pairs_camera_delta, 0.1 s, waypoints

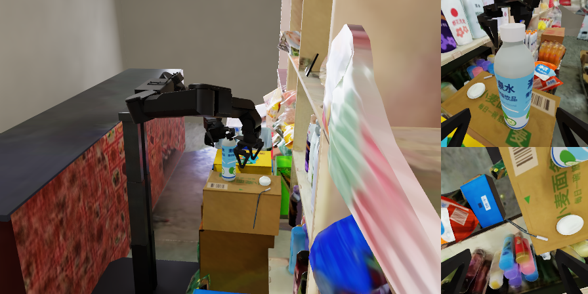R 110 58 1647, -7 92 38, 49 -30 82, 99. L 16 -17 1866, 32 56 -77, -95 13 -30, 99. Camera 964, 0 -94 -34

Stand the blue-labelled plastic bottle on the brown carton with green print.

R: position x=+0 y=+0 z=+0 rotation rx=+0.5 ry=+0.0 rz=+0.4 grip=+1 | L: position x=-19 y=-69 z=+33 rotation rx=+0.2 ry=-14.2 rz=-6.1 grip=-1
